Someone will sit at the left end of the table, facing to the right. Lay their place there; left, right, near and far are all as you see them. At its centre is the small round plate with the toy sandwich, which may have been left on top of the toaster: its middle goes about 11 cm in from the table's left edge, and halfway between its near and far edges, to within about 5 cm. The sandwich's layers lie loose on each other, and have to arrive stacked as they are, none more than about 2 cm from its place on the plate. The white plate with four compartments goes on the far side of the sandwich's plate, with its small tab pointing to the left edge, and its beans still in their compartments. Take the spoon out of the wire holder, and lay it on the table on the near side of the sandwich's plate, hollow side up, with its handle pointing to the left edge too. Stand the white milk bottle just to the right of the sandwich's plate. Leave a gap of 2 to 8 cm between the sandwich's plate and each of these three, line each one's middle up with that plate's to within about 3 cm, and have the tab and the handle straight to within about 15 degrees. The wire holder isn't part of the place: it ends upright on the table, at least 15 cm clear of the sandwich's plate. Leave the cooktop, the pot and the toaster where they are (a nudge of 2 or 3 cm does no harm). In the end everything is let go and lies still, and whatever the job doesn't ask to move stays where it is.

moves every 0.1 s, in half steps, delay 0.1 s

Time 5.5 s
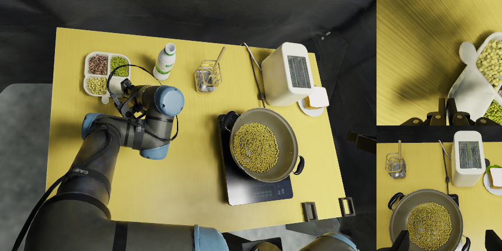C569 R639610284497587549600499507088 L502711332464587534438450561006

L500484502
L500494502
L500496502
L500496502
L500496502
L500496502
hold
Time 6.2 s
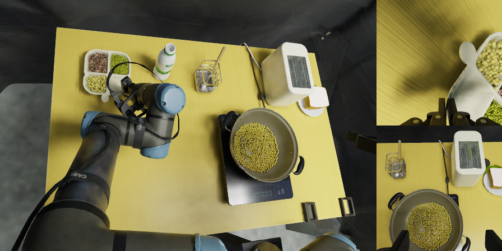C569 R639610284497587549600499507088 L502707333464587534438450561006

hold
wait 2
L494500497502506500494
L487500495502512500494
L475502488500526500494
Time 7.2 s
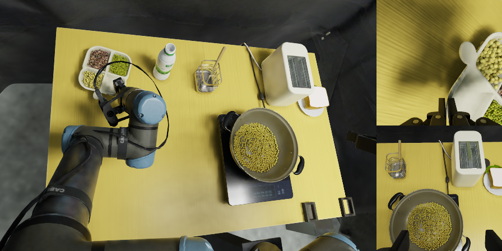C569 R639610284497587549600499507088 L495707331474587543455450574006

L437502488500558500494
L435504492498558500494
L435504494500558500494
L436504500500558500494
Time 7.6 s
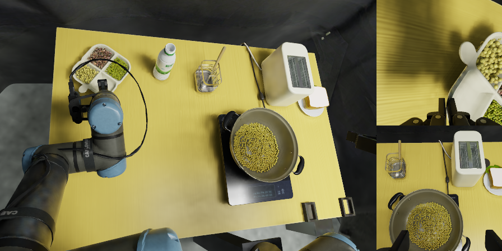C569 R639610284497587549600499507088 L483707329491587549485450585006

L434504502500556500494
L434504506498556500494
L433502510500558500494
L435502516500558500494
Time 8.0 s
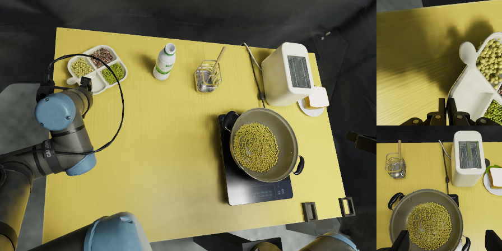C569 R639610284497587549600499507088 L471707330509587549517450585006

L436504520500558500494
L444506519498552498494
L450506519498548498494
L467514515498534498494
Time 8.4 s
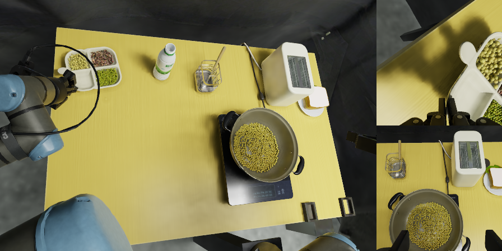C569 R639610284497587549600499507088 L460707333526587543545450574006

L477520512500524500494
L490528505500512500494
L492528503500508500494
L498530500
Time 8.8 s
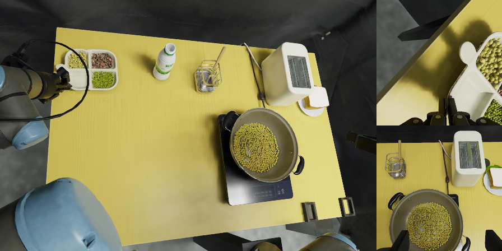C569 R639610284497587549600499507088 L456710335531587539555450567006

L500528500
L502520498
L504512496
L502506498
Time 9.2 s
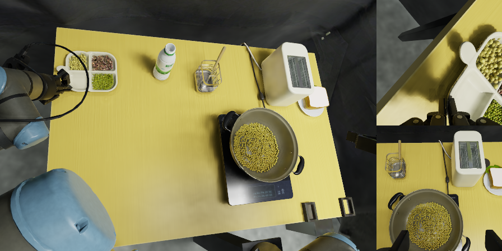C569 R639610284497587549600499507088 L455713336532587539556450566006

L502506498
L502506498
L502506498
L502504498
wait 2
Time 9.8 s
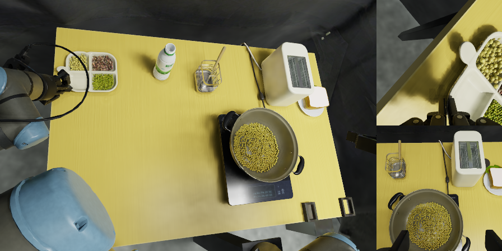C569 R639610284497587549600499507088 L456714336532587538556450566006

hold
L500502498500500500540
L500500498500500500540
L493482491500500500540
L487464485500500500540
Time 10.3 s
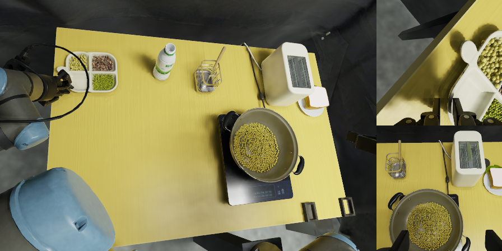C569 R639610284497587549600499507088 L456714335532587538556450566025

L488420475500494498540
L495390470498490496540
L544384494495474490530
L588402518491462487517
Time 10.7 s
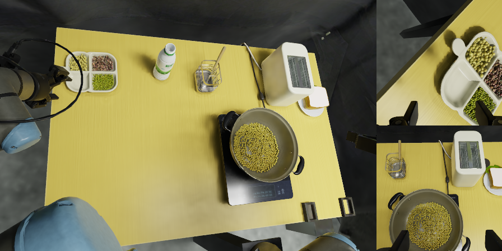C569 R639610284497587549600499507088 L455700331532587538552450570077

L626418540490452483500
L626422540491452485500
L627422544491454485500
L627422544491454485500
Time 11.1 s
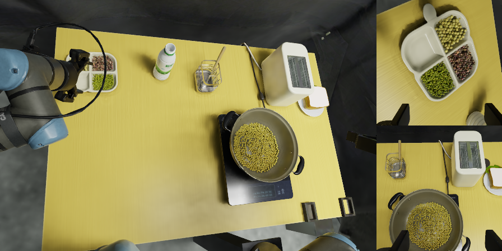C569 R639610284497587549600499507088 L475686336530586541525451584087

L629426544490452483500
L631430544490450483500
L635438544488450483500
L637446543488448481500
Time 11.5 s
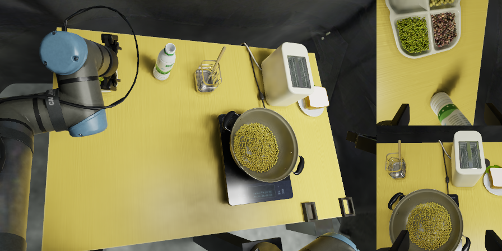C569 R639610284497587549600499507088 L499674344526586544493457590087

L642462541488446481500
L643470543488444481500
L647480543488444481500
L646488541486444479500
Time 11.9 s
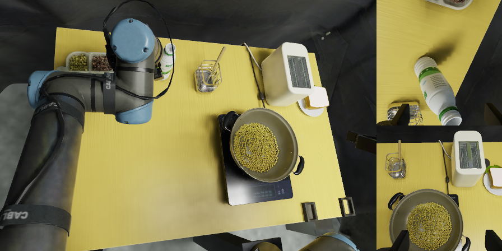C569 R639610284497587549600499507088 L521668351521587545462465586087

L648502538486444479500
L646510539486442479500
L646520537488442479500
L646522535488442479500
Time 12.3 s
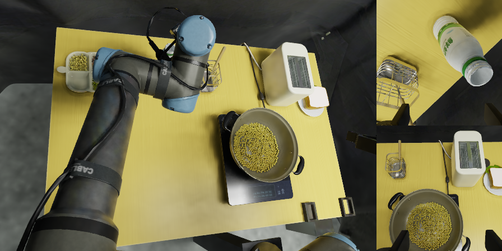C569 R639610284497587549600499507088 L551668359516589543427481565087

L642526533488444479500
L638524533486446479500
L605520526491458485500
L576512519493470489500
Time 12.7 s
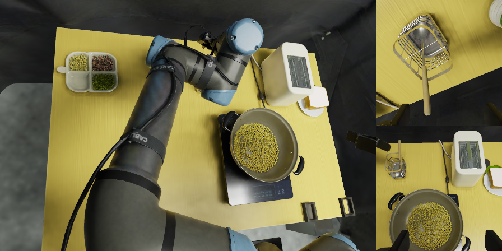C569 R639610284497587549600499507088 L576673365513590541407496537087

L533506507498486496500
L516500504500494498500
hold
hold
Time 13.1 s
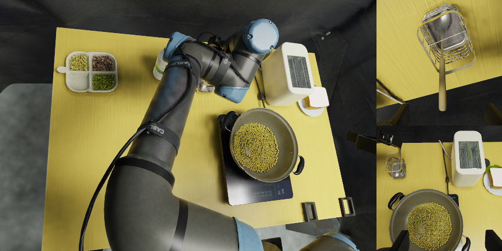C569 R639610284497587549600499507088 L583674366512591541404500528087

hold
hold
L505516508500500500460
L507532513500500500460
